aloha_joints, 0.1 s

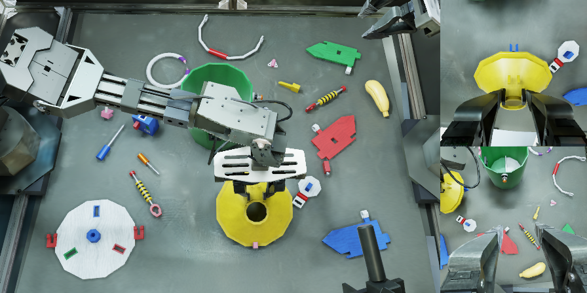R joints -45 -38 28 -152 -71 133, 112 -219 310, 0 64 -77, 100 0 0, 37. L joints -10 38 -30 -2 81 -104, -108 -51 103, -2 -2 -100, 6 -100 1, 34. Camera -374 3 836, 44 2 -90, 3 -100 -1
[-0.175, 0.655, -0.525, -0.032, 1.410, -1.822, 0.54, -0.793, -0.671, 0.494, -2.647, -1.243, 2.318, 0.58]

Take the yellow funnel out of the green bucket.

[-0.134, 0.651, -0.460, -0.123, 1.353, -1.780, 0.00, -0.793, -0.671, 0.494, -2.647, -1.243, 2.318, 0.57]
